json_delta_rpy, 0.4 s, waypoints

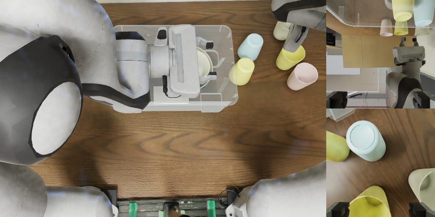R 540 -387 126, -7 3 -100, 91 -42 -8, 68. L 379 -94 255, 3 -100 0, 100 3 0, 77. Camera 30 38 891, 32 -1 -95, 0 -100 1

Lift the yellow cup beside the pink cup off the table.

{"right": {"position": {"x": -3.3, "y": -50.5, "z": 3.6}, "rotation": {"roll": 1.1, "pitch": 2.3, "yaw": -13.3}, "grip": 0.90}, "left": {"grip": 1.00}}
